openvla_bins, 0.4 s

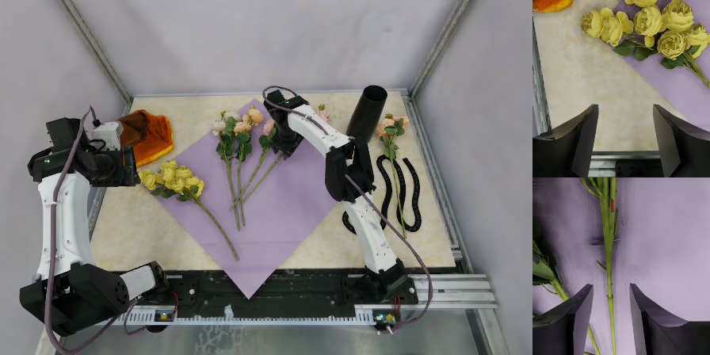R 56 -86 988, 10 25 96, 80 56 -23, 35. L -379 2 765, 3 -8 100, 100 -2 -3, 56. Camera 851, -3 -49 -87

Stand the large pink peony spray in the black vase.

128 129 129 127 128 128 102 128 128 128 128 128 128 157
